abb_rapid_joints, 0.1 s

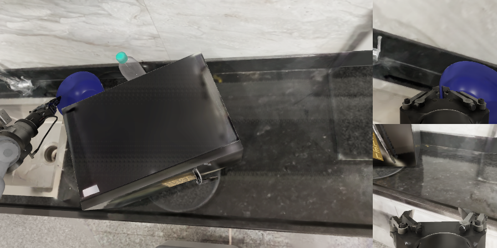R joints -131 53 110 123 51 -33 -53, 300 -435 116, 76 33 -56, 40 -92 0, 88. L joints 145 39 -102 -58 -123 25 -11, 800 438 88, 80 -5 -60, 14 -96 26, 4. Camera 476 -193 885, 27 18 -95, 5 -98 -17
T_ROB_R: MoveAbsJ [-131.4,52.7,110.3,123.4,50.7,-33.2,-52.7], vmax, fine, tool0;
T_ROB_R: g_MoveTo 87.8;
T_ROB_L: MoveAbsJ [144.6,38.6,-101.5,-58.3,-123.2,24.9,-11.0], vmax, fine, tool0;
T_ROB_L: g_MoveTo 4.2;

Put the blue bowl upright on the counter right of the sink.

T_ROB_L: MoveAbsJ [143.9,38.4,-101.8,-58.5,-123.2,25.2,-11.0], vmax, fine, tool0;
T_ROB_L: g_MoveTo 0.0;
